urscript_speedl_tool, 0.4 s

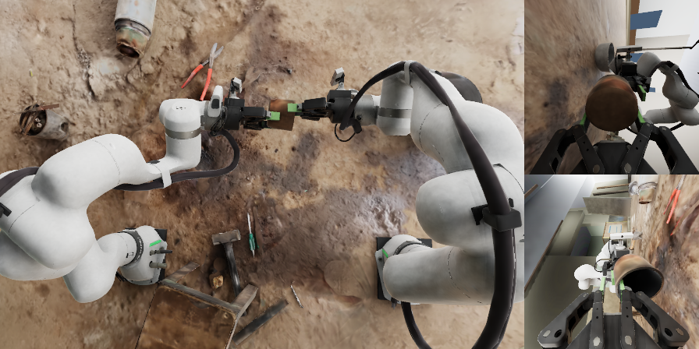R -72 851 285, -99 -15 2, -15 99 0, 30. L -117 895 267, 97 23 -6, 24 -97 0, 87. Camera 1122, -18 98 11, 98 18 0

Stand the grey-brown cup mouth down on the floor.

speedl(in_tool([-0.001, -0.002, -0.100, 0.00, 0.00, 0.00]), a=5) # right
rq_move(170) # right
speedl(in_tool([-0.001, 0.000, 0.000, 0.01, 0.00, 0.00]), a=5) # left
rq_move(121) # left
